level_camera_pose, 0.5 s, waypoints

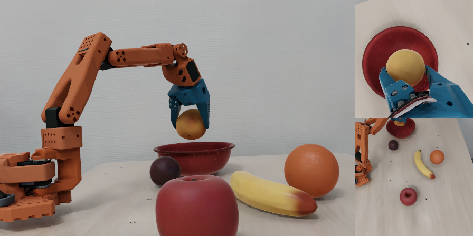R 36 39 724, 37 86 35, 84 -14 -53, 57. Camera 139, 0 3 100, 100 6 0
R509510431537586535584486447057

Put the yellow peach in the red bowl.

R508510432537586535584486447017
